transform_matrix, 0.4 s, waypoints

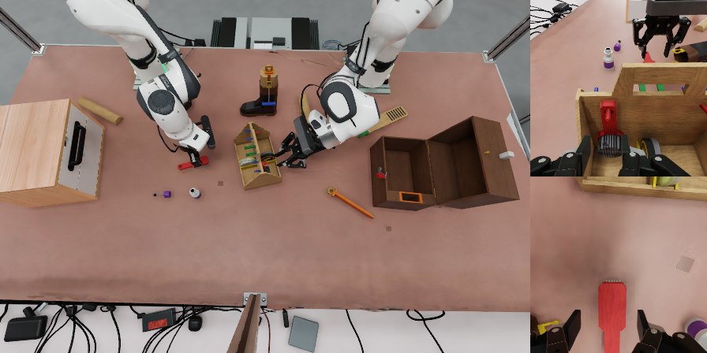R 461 -245 78, 0 0 -100, 95 32 0, 64. L 503 78 155, 19 -76 -62, -97 -24 0, 36. Camera 836 32 936, -32 -1 -95, -2 100 0
right matrix: -0.315 0.949 -0.001 0.461 0.949 0.315 0.005 -0.245 0.005 0.001 -1.000 0.078; gripper: 0.064
left matrix: 0.151 -0.970 0.189 0.503 -0.604 -0.242 -0.759 0.078 0.783 0.000 -0.623 0.155; gripper: 0.036

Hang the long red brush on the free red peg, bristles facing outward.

right matrix: -0.313 0.950 0.001 0.462 0.950 0.313 0.000 -0.245 0.000 0.001 -1.000 0.046; gripper: 0.065
left matrix: 0.155 -0.968 0.197 0.503 -0.604 -0.250 -0.757 0.078 0.782 -0.002 -0.624 0.155
